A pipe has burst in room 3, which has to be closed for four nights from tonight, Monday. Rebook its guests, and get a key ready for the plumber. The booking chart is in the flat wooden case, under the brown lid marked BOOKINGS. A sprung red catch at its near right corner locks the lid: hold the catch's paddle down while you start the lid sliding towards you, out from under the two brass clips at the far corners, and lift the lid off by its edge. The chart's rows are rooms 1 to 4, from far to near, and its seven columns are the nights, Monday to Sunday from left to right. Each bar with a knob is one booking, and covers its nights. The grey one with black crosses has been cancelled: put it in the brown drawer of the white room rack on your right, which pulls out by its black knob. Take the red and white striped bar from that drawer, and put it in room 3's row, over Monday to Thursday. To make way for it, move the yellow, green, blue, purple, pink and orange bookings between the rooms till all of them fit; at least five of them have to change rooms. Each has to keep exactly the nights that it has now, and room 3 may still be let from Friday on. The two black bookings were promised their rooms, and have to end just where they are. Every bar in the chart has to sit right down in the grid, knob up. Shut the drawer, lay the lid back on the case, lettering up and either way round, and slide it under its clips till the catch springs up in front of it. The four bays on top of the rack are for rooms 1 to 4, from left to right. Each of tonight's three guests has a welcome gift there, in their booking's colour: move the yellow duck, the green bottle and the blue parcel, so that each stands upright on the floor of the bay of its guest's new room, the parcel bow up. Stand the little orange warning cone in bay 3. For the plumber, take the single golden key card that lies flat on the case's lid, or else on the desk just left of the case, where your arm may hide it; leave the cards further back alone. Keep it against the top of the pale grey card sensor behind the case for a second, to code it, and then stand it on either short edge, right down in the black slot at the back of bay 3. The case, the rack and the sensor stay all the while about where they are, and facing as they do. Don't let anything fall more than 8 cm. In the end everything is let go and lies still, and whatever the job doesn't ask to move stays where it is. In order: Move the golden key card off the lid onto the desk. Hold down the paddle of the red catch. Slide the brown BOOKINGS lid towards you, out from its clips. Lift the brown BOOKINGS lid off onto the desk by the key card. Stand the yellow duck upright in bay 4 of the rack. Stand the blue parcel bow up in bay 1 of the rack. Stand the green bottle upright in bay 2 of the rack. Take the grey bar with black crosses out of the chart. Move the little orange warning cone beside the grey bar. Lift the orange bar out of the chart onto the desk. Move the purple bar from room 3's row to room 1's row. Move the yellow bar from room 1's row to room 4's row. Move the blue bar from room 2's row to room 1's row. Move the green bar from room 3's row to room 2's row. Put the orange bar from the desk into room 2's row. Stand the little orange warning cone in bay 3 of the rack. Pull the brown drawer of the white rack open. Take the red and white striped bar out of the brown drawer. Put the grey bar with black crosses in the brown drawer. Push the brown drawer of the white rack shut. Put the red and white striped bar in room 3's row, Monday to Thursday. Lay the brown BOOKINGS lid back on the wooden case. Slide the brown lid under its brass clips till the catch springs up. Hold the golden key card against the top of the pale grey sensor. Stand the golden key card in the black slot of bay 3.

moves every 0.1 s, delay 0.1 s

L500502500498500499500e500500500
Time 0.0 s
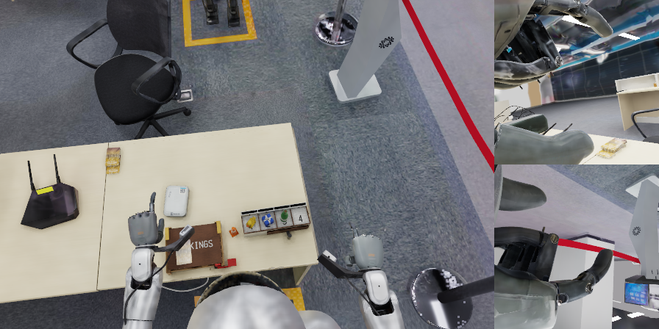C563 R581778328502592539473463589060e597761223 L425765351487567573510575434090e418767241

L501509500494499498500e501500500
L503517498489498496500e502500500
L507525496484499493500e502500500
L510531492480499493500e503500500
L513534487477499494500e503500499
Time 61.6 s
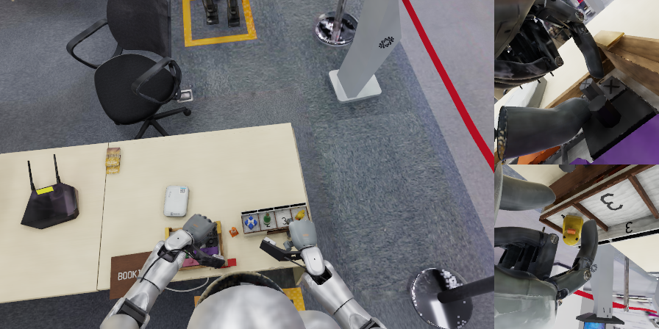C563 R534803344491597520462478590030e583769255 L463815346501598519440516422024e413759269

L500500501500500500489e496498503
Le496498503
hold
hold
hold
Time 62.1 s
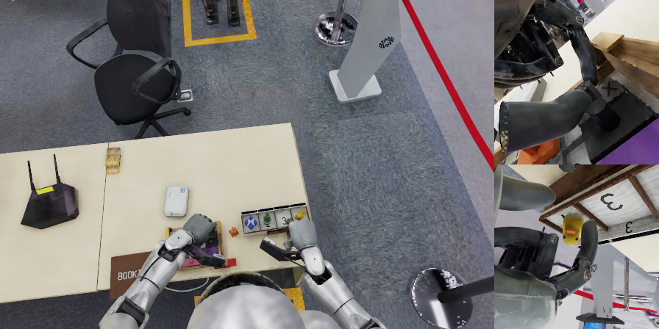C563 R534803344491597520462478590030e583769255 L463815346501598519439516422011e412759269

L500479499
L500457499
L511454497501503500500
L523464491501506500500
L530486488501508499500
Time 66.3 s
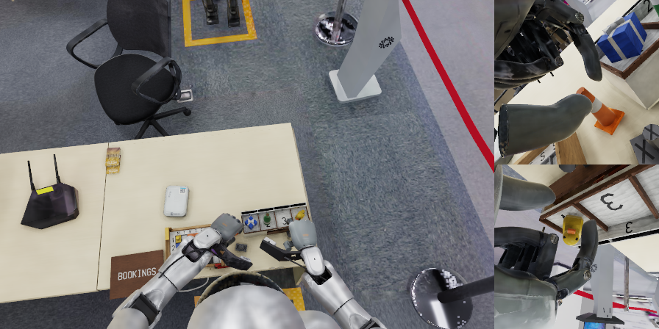C563 R534803344491597520462478590030e583769255 L487805342499599514436510424021e422758273

L496499508499494501500
L497499507499496500500
L496500507499495501500
L496499508499494501500
L497499506499495500500
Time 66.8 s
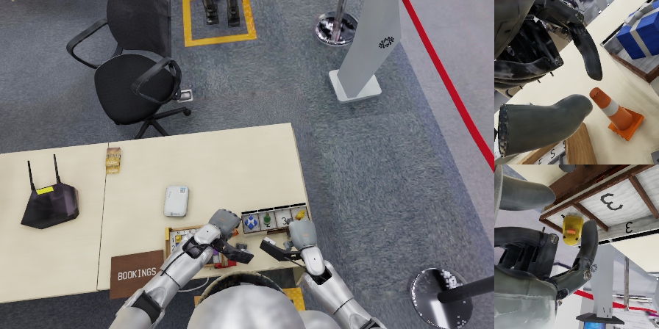C563 R534803344491597520462478590030e583769255 L484805346495599512444507417021e424758274

L497499506499496501500
L497500506499496501500
L497499507499496500500
L498500504499497500500
L499499502
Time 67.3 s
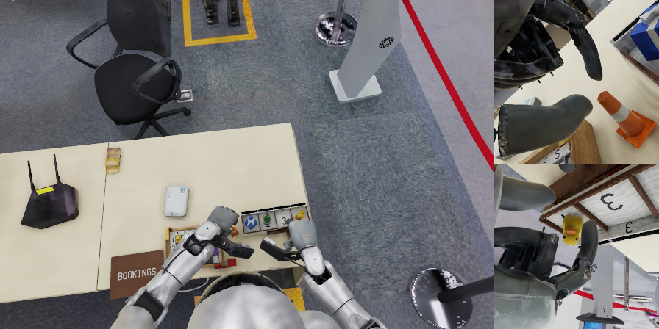C563 R534803344491597520462478590030e583769255 L483804349494599510450505413021e426758275

hold
hold
hold
L501508500
L503516499
L503516498
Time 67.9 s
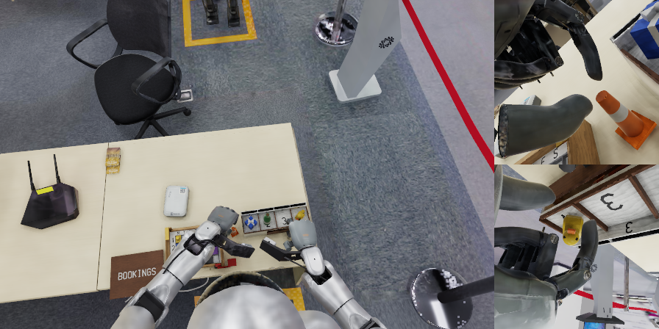C563 R534803344491597520462478590030e583769255 L483806349494599510451505413021e426758275

L502511499
L501505501500500500496
L501502501
L501500501501501500488
L501500500500501501489
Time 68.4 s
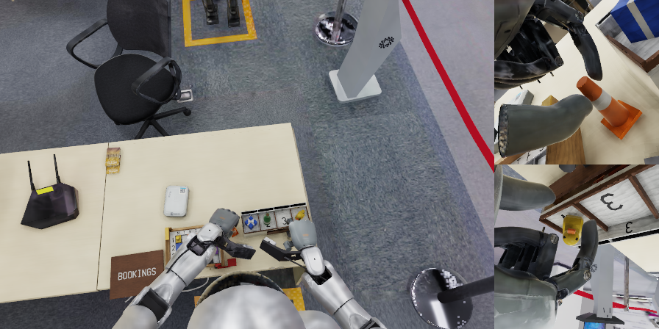C563 R534803344491597520462478590030e583769255 L484810349494599509451505413018e428757275

hold
hold
hold
hold
L502482494
L505464488
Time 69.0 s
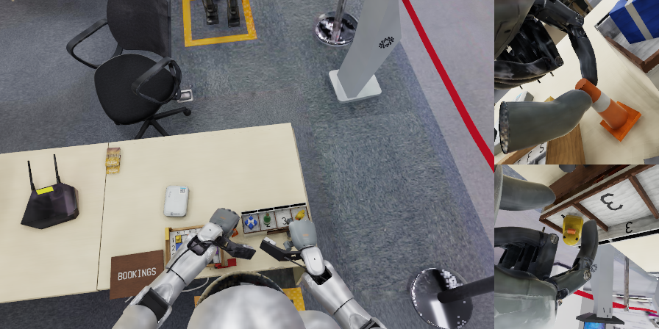C563 R534803344491597520462478590031e583769255 L484809349492599509451504413011e428758275

L509473478
L512491470
L511501468
L512501469
L512502468
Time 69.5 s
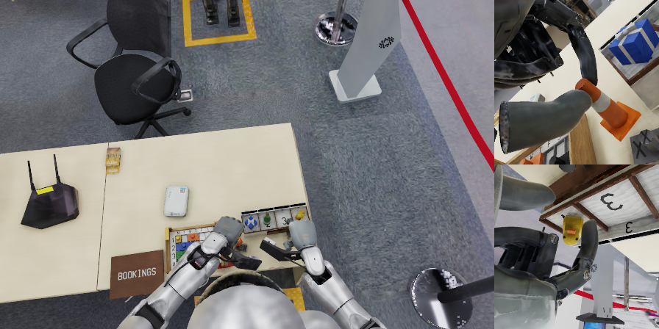C563 R534803344491597520462478590031e583769255 L489800337493599510451505413011e426762266

L512502469
L507501481
L504508488
L503513491
L503515490
